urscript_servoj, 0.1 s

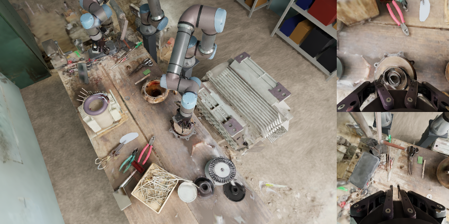R joints 96 -77 91 -95 -90 -3, 519 -64 219, -13 -2 -99, -17 99 0, 15. L joints 121 -68 95 -117 -91 -142, 452 677 122, 0 -1 -100, -10 -99 1, 71. Camera 883 993 1314, -31 -33 -89, -74 67 1
servoj([1.6723, -1.3506, 1.5910, -1.6665, -1.5783, -0.0498]) # right
rq_move(210) # right
servoj([2.1147, -1.1854, 1.6539, -2.0368, -1.5830, -2.4803]) # left
rq_move(48) # left

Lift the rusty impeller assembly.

rq_move(209) # right
servoj([2.1136, -1.1860, 1.6553, -2.0487, -1.5843, -2.4811]) # left
rq_move(165) # left
